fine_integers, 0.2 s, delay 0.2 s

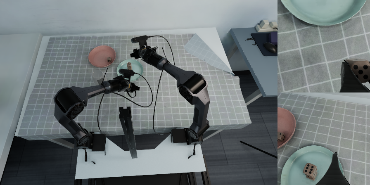R 462 -31 192, 73 14 -67, 21 -98 2, 49. L 280 48 78, 39 -13 -91, -25 -97 3, 26. Camera -196 -7 937, 46 0 -89, -4 -100 -2
46220,-3098,19162,-27922,-3034,-12435,4902,27988,4801,7767,29748,-3675,6260,2553

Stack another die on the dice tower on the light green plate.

46192,-3112,19157,-27930,-3039,-12428,4950,27996,4678,5957,30041,-3779,6012,0
